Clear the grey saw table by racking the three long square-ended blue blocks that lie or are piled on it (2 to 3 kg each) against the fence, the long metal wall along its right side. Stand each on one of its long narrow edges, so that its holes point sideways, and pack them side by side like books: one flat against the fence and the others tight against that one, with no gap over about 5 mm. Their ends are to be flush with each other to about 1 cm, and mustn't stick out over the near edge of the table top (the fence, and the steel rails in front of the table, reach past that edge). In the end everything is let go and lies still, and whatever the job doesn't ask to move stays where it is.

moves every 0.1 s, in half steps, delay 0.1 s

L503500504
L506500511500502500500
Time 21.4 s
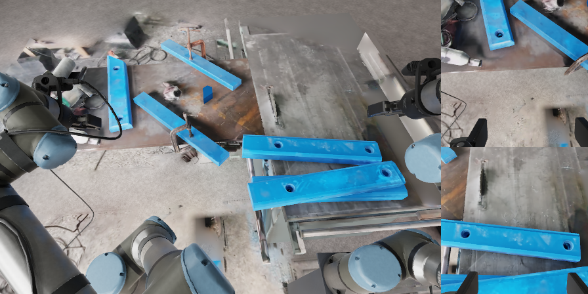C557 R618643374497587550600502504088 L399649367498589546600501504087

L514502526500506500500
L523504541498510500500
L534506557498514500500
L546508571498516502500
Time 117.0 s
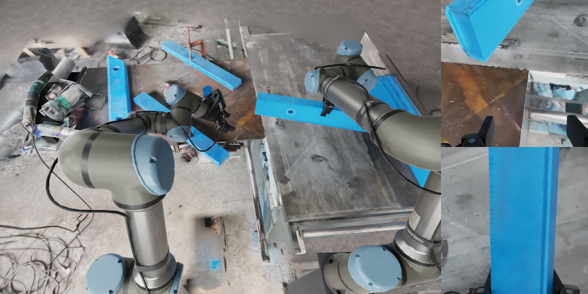C557 R613716441500600499523501597051 L513716425567572517524501403075

R535488500502520500490
R526488500502516500490
R526490498502516502490
R528490499504516501490
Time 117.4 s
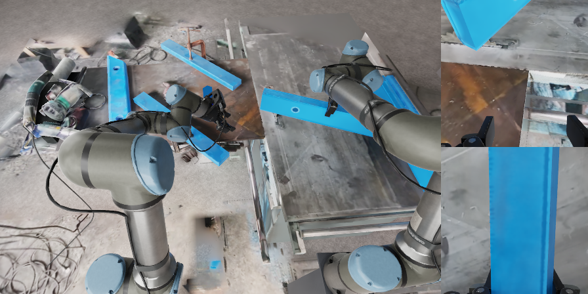C557 R619716440500600498535502594051 L513716425567572517524501403075

R534490498504520501490
R528488499502516500490
R526488500502516500490
R528488499502516500490
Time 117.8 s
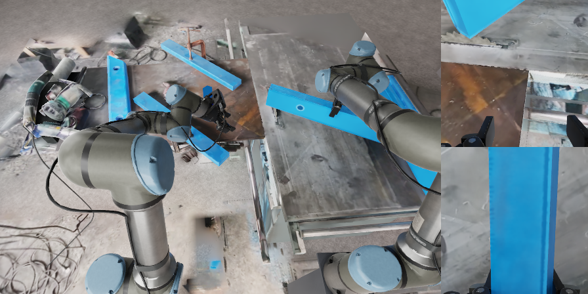C557 R624716439500600499544501590051 L513716425567572517524501403075

R532490499502520500490
R528490499502516500490
R528490497502516500490
R528490499504516499490
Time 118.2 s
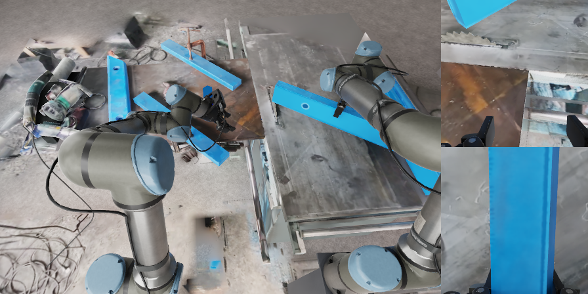C557 R629715439500600498553501585051 L513716425567572517524501403075

R534490498504520499490
R528490499502516500490
R528488499502516502490
R528488499502516502490
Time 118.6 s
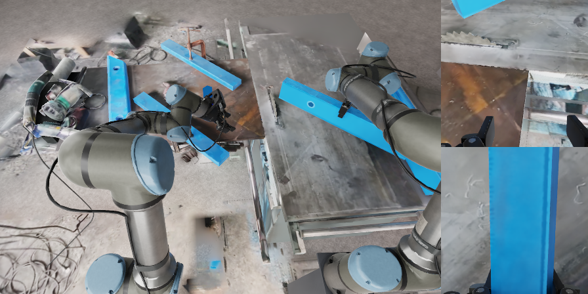C557 R634715438500600499562501579051 L513716425567572517524501403075

R532492499502518500490
R526492500502514500490
R526492500502514500490
R528492499502516500490
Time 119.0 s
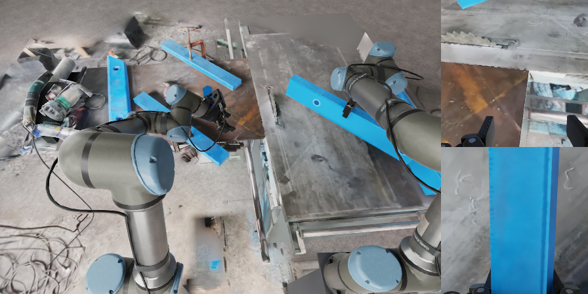C557 R640715437500600499570501572051 L513716425567572517524501403075

R535492500502518500490
R529494501502516500490
R528494499502514500490
R526494500502516500490
